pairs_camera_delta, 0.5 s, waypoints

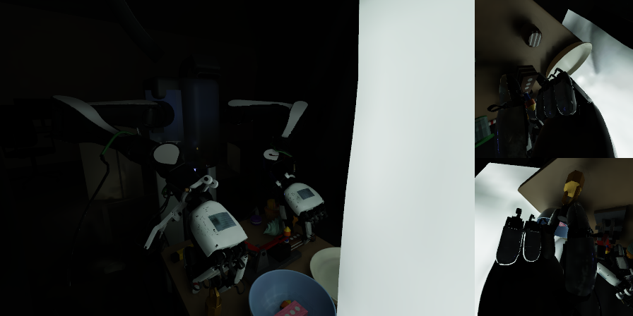R -37 227 408, 40 74 53, -59 -23 77, 14, tips 48 88 59, 51 48 64, 27 74 -2, 39 71 -18, 48 69 -36. L 173 228 627, -30 95 -10, 60 11 -79, 28, tips 33 -106 64, 36 -42 72, 25 -74 9, 40 -72 -4, 57 -69 -15. Camera 411, 0 -97 -25

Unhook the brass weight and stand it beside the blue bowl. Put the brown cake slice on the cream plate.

R: position x=+10 y=+32 z=-8 rotation rx=+2.4 ry=+1.0 rz=-3.4 grip=-14 thumb thumb_x=+0 thumb_y=+0 thumb_z=+0 index index_x=+0 index_y=+0 index_z=+0 little little_x=+0 little_y=+0 little_z=+0 | L: position x=+26 y=-25 z=+12 rotation rx=+0.3 ry=-0.6 rz=-0.7 grip=-28 thumb thumb_x=+0 thumb_y=+0 thumb_z=+0 index index_x=+0 index_y=+0 index_z=+0
